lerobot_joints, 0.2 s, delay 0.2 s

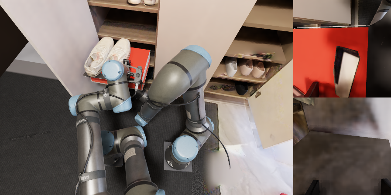R joints -39 -114 -142 -74 -103 7, 398 178 361, 35 82 45, -92 40 0, 88. L joints -73 -43 -136 -58 78 -250, 349 110 451, 55 -6 -83, -83 11 -55, 88. Camera -185 -16 1156, 50 2 -87, 7 -100 1
{"right_j1.pos": -39.2, "right_j2.pos": -114.5, "right_j3.pos": -142.1, "right_j4.pos": -74.5, "right_j5.pos": -102.8, "right_j6.pos": 7.3, "right_grip.pos": 100, "left_j1.pos": -72.6, "left_j2.pos": -43.0, "left_j3.pos": -135.7, "left_j4.pos": -58.5, "left_j5.pos": 78.1, "left_j6.pos": -249.5, "left_grip.pos": 100}

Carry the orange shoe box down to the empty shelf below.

{"right_j1.pos": -41.1, "right_j2.pos": -123.7, "right_j3.pos": -140.4, "right_j4.pos": -66.6, "right_j5.pos": -104.5, "right_j6.pos": 8.3, "right_grip.pos": 100, "left_j1.pos": -74.4, "left_j2.pos": -46.9, "left_j3.pos": -141.2, "left_j4.pos": -49.7, "left_j5.pos": 79.2, "left_j6.pos": -251.0, "left_grip.pos": 100}
